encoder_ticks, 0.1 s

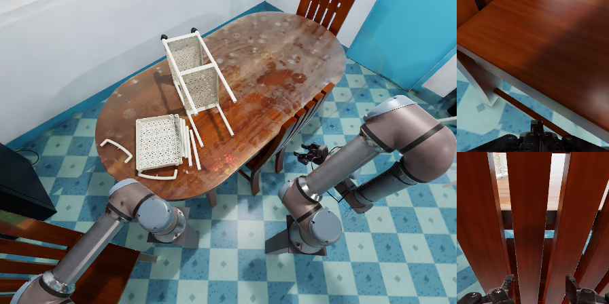R joints 35 -54 146 -163 -32 69, 455 -326 -40, 59 63 -50, 73 -68 -1, 64. L joints 60 -183 -39 -69 70 -41, -514 855 -382, 45 12 -88, 26 -97 0, 0. Camera -146 44 1021, 46 2 -89, 7 -100 2
2451,1431,3715,191,1687,2830,64,2730,-33,1602,1261,2849,1586,0

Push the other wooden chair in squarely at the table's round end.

2451,1431,3715,191,1687,2830,63,2730,-22,1546,1306,2849,1586,0
